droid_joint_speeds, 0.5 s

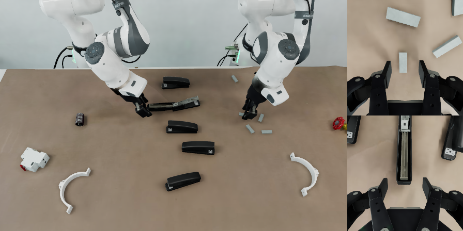R joints 10 2 20 -141 40 145 -106, 398 -106 41, -10 40 -91, 97 24 0, 66. L joints -1 -5 -17 -150 -17 144 -76, 413 283 23, -3 -14 -99, 97 -24 0, 45. Camera 1038 -34 891, -58 3 -81, 3 100 2

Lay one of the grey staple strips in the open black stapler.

[0.00, 0.00, 0.00, 0.00, 0.00, 0.00, 0.00, 0.24, 0.00, 0.06, 0.00, -0.01, 0.00, 0.06, 0.00, 0.49]
